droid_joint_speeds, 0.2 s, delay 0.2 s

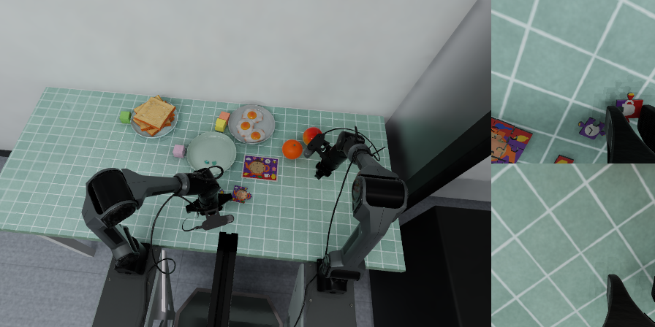R joints -1 105 -62 9 46 -60, 343 -279 38, 9 12 -99, 81 -59 0, 29. L joints -53 97 -48 1 45 103, 159 87 25, 0 0 -100, -38 92 -1, 18. Camera -153 -37 979, 46 3 -89, 9 -100 2

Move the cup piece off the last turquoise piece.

[0.00, 0.00, 0.00, 0.00, 0.00, 0.00, 0.70, 0.00, 0.00, -0.01, 0.00, 0.00, 0.00, 0.84]
